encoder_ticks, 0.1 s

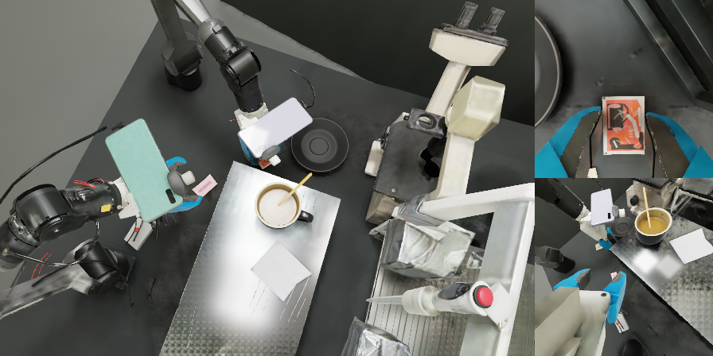R joints 56 45 -58 -1 65 153, 149 -66 214, 34 49 -81, 61 -76 -21, 67. L joints -31 84 -61 0 55 143, 271 94 36, 21 -17 -96, -65 -76 -1, 41. Camera 372 -244 1014, -7 27 -96, 96 26 0
2683,2564,1387,2042,2787,3785,67,1699,3000,1349,2043,2670,3677,41

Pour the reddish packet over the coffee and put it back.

2683,2564,1387,2042,2787,3785,66,1704,3010,1379,2038,2641,3684,37
